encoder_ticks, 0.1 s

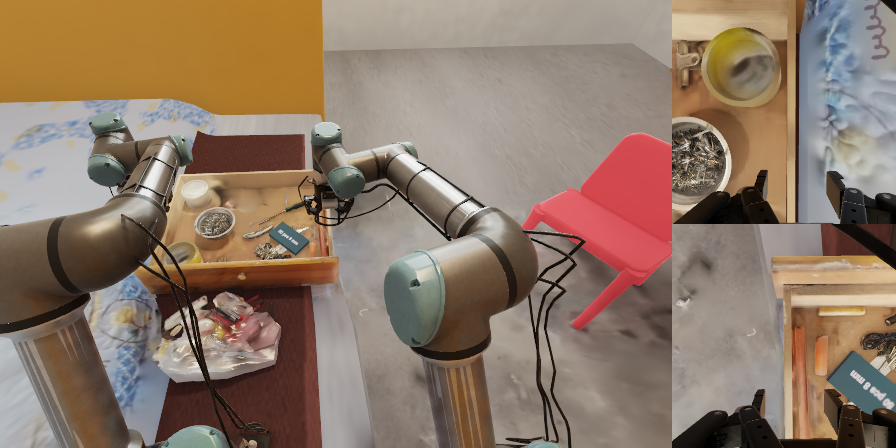R joints 113 -51 66 -105 -90 17, 634 110 539, 0 0 -100, -11 99 0, 58. L joints 108 -54 71 -107 -90 11, 652 650 539, 0 0 -100, -11 99 0, 58. Camera -52 65 1327, 65 2 -76, 4 -100 1
3335,1470,2798,853,1021,2244,58,3271,1436,2850,833,1024,2178,58

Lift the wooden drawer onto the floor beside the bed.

3330,1510,2852,758,1021,2234,35,3268,1479,2897,743,1024,2174,35
